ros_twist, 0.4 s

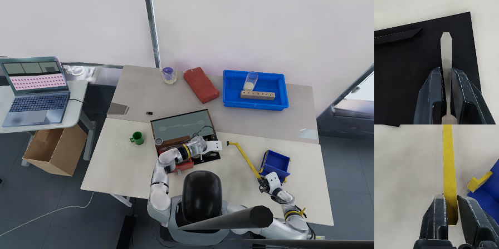R 196 -295 51, 69 42 -60, 52 -85 0, 12. L 316 -56 16, 7 -38 -92, -99 -11 -3, 9. Camera -101 41 1093, 48 2 -88, 7 -100 1

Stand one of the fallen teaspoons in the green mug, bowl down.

right_twist: {linear: {x: 0.000, y: 0.000, z: 0.000}, angular: {x: 0.00, y: 0.00, z: 0.00}}
right_gripper: {position: 0.000}
left_twist: {linear: {x: -0.002, y: 0.004, z: 0.105}, angular: {x: 0.00, y: 0.00, z: 0.00}}
left_gripper: {position: 0.000}
